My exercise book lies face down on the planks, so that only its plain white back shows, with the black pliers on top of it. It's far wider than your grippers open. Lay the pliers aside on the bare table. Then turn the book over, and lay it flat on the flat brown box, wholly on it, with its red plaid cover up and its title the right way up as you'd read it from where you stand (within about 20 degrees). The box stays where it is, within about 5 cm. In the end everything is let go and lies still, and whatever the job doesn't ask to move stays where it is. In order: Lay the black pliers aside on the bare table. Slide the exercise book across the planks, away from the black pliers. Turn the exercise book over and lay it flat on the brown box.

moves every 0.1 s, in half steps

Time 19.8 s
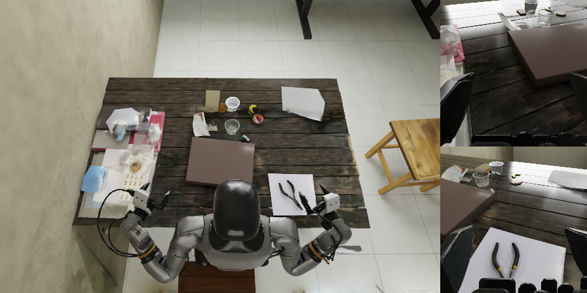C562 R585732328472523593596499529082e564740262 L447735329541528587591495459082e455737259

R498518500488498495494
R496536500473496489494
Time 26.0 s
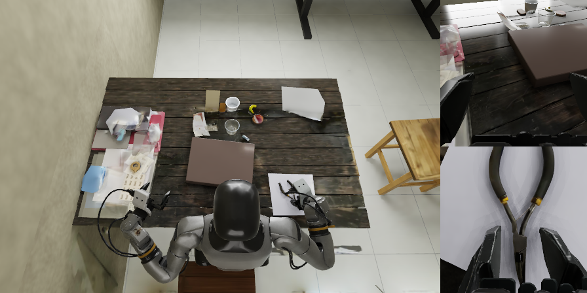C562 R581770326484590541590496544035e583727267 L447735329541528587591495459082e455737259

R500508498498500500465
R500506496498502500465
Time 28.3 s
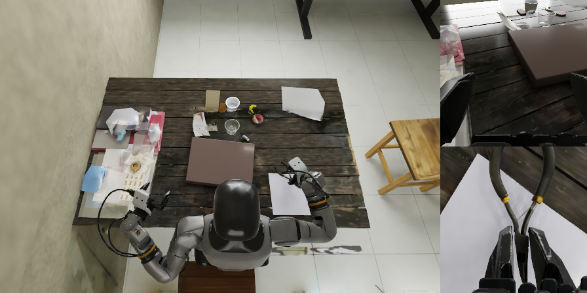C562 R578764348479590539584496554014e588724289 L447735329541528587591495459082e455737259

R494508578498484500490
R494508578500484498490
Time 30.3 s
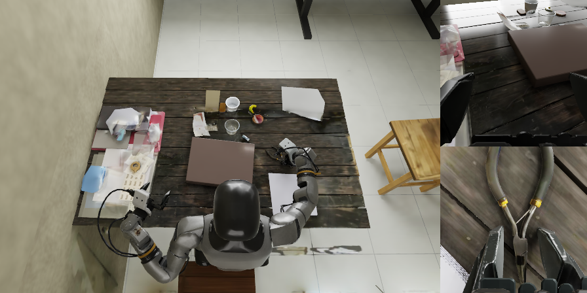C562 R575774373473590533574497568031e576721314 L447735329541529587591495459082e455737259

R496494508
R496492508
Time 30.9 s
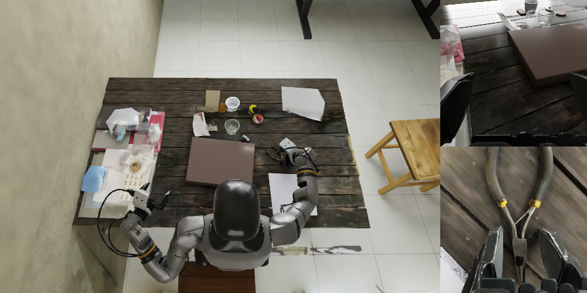C562 R575774373473590533573497568031e576721314 L447735329541529587591495459082e455737259

R496492508
R496492506
R496494506
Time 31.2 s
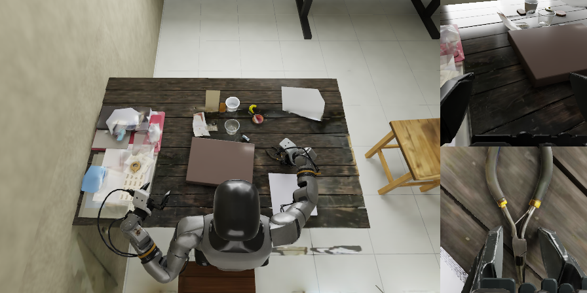C562 R575774373473590533573497568031e576721314 L447735329541529587591495459082e455737259

R496492508
R496492508
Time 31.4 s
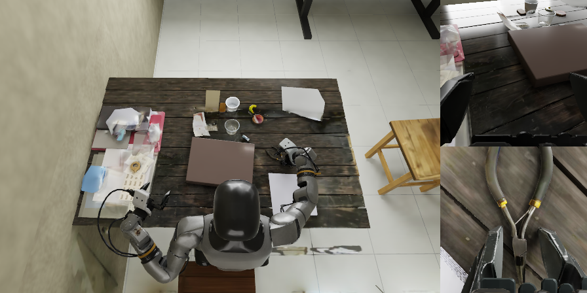C562 R575774373473590533573497568031e576721314 L447735329541529587591495459082e455737259

R496494506
R498472504502498500500
R498448500500496500500
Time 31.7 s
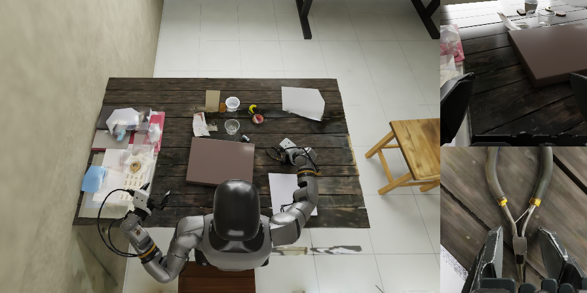C562 R576773372473591533574498568031e577721314 L447735329541529587591495459082e455737259

R507446474494486504519
R514454451490476508519
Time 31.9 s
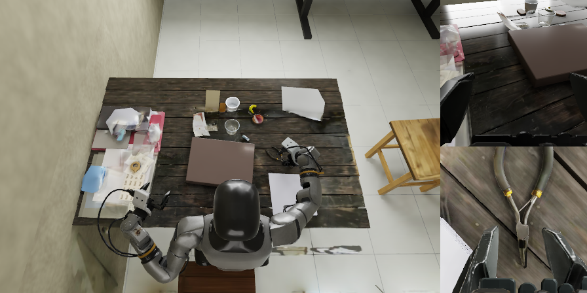C562 R577770369472592528571501570044e580719312 L447735329541529587591495459082e455737259

R515468435488470511532
R509474432489466515522
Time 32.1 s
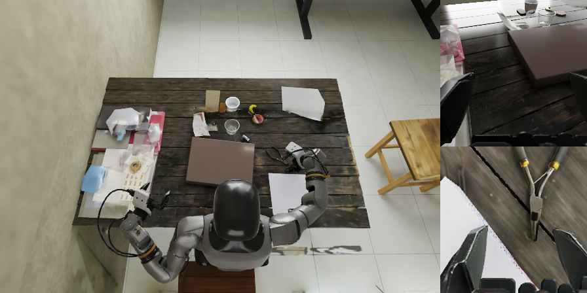C562 R580769361467592520566507575064e583718308 L447735329541529587591495459082e455737259

R504476450493472512512
R504482464494474510512
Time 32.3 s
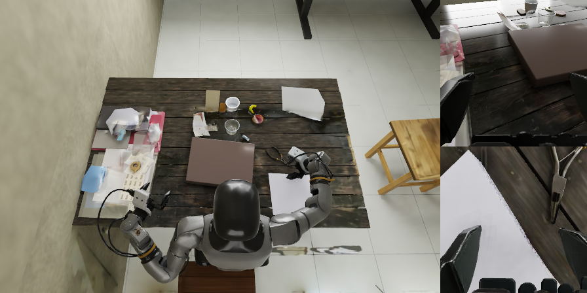C562 R580768356463592514559512580073e585717306 L447735329541529587591495459082e455737259

R505492468496476510511e515480487
R507508476498482506507e512484491
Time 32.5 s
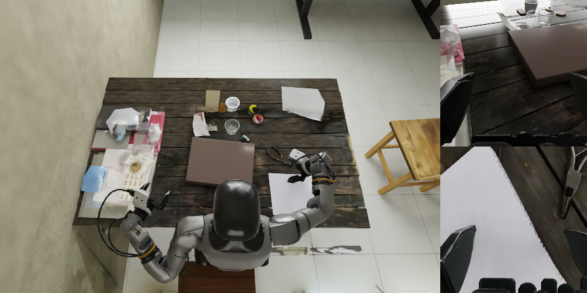C562 R581769353460591509553515583081e586717305 L447735329541529587591495459082e455737259

R503520486500488504500
R495518484504492504500
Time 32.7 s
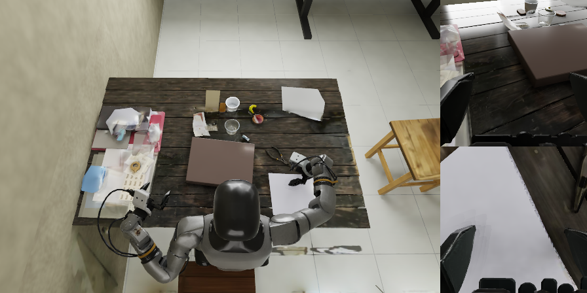C562 R581771351460591507551516584081e586716304 L447735329541529587591495459082e455737259

R499508470506494504500
R504494460506498504500
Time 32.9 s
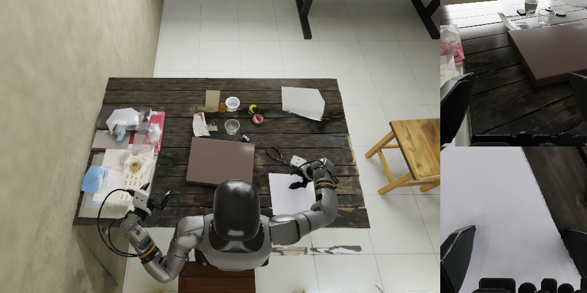C562 R582772347459591508549515586081e588716300 L447735329541529587591495459082e455737259

R506492452504504506500
R510492450504512508500
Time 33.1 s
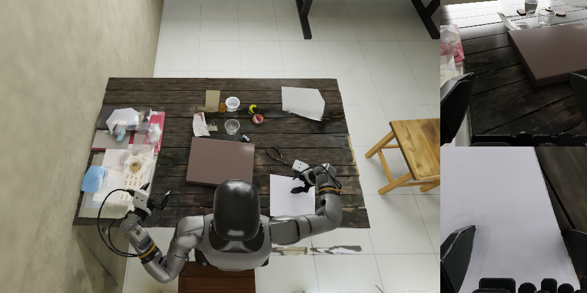C562 R583772342458590509550515585081e590715295 L447735329541529587591495459082e455737259

R512492449506516508500e523468439
R507492472504512506500e514474463
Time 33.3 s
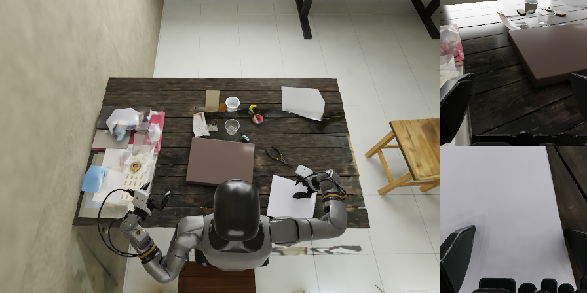C562 R585772338458590511553514584081e592714290 L447735329541529587591495459082e455737259

R505492474504514508500
R503494478506516510500
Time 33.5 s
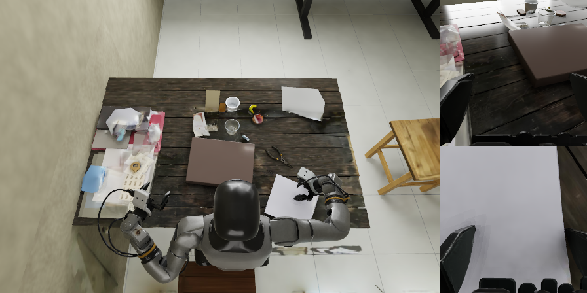C562 R586772335457589514557515581081e593711287 L447735329541529587591495459082e455737259

R507492472506516508500
R505492486504512504500
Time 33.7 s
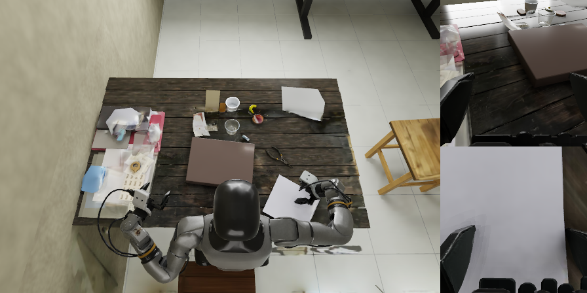C562 R586772332456588517560515579081e593710283 L447735329541529587591495459082e455737259

R506492490504512504500
R506492492504512504500
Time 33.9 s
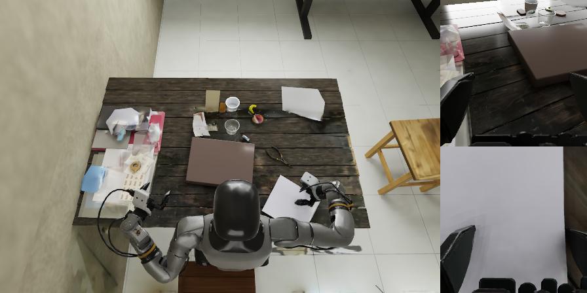C562 R587772331456588519562515577081e594709282 L447735329541529587591495459082e455737259

R508492490504512504500
R508492492504510504500
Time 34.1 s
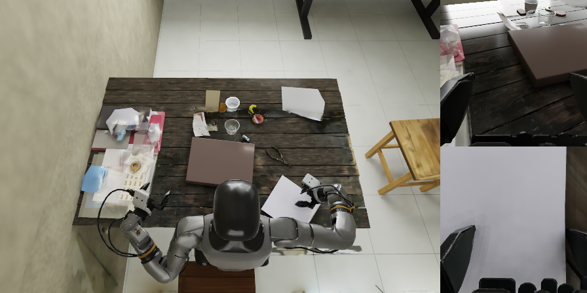C562 R587772329456587521564515575081e594709280 L447735329541529587591495459082e455737259

R508492494504508504500
R506492496504508502500
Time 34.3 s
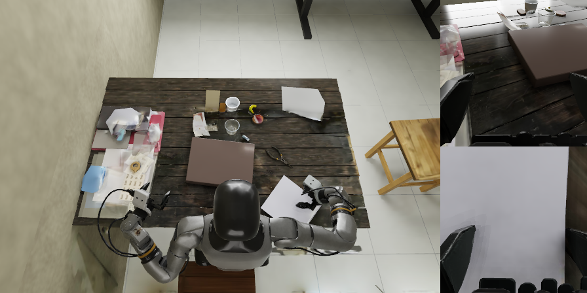C562 R588772328455587522566515574081e594708279 L447735329541529587591495459082e455737259

R506494496504508502500
R506494496504508502500
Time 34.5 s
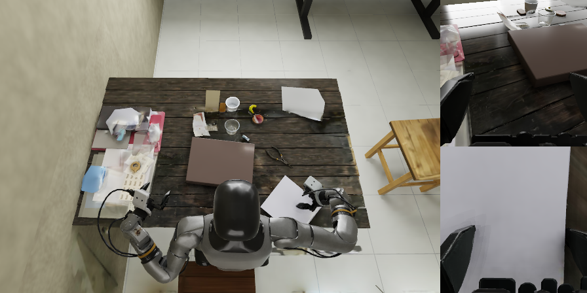C562 R588772327455586523567515573081e594708278 L447735329541529587591495459082e455737259

R506492498504506502500
R504492502
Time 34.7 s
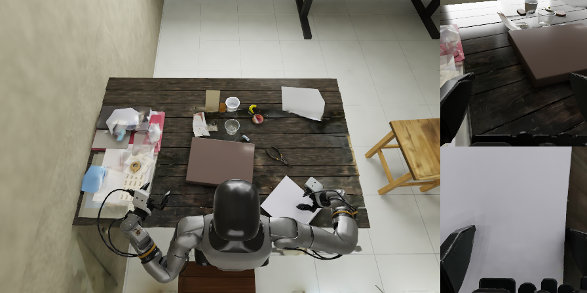C562 R588772326455586525568515571081e594707277 L447735329541529587591495459082e455737259

R502494504
R502494506
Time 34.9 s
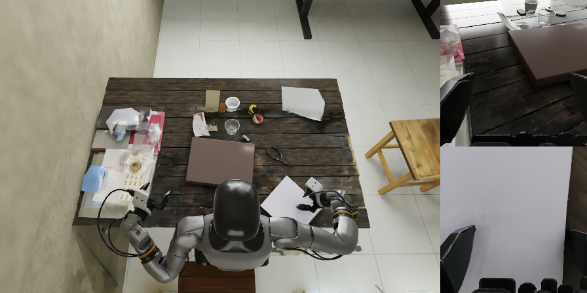C562 R589772326455586525569515571081e594707276 L447735329541529587591495459082e455737259

R502494506
R502494506
R502494506
R502494506
R502494506
R502494506
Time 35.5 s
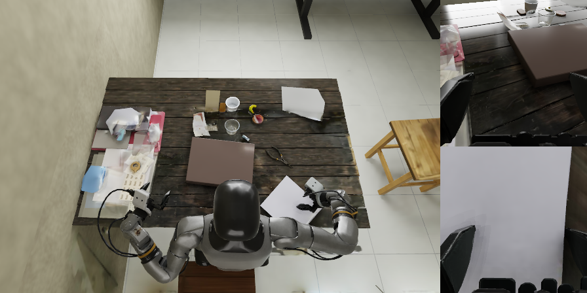C562 R589772326455586525569515571081e594707276 L447735329541529587591495459082e455737259

R502496504
R500496502
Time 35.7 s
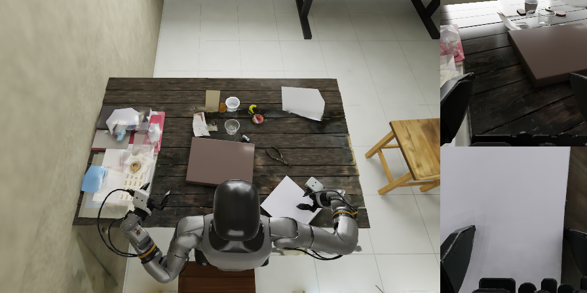C562 R589772327455586526569515571081e594707276 L447735329541529587591495459082e455737259

R500498502
hold
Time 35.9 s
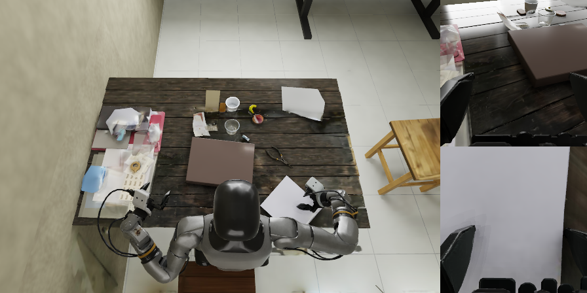C562 R589772326455586526569515571081e594707276 L447735329541529587591495459082e455737259

hold
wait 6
R495500478502514502500
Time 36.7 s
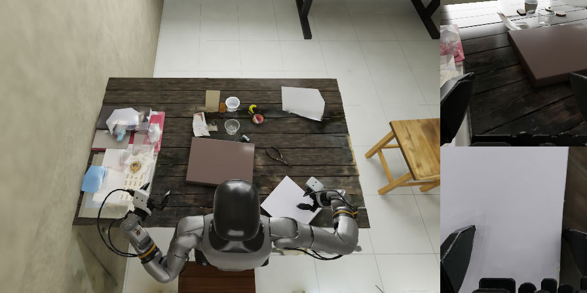C562 R589772326456586526570514570081e594706275 L447735329541529587591495459082e455737259

R492500454504530506500
R482494449510538508500
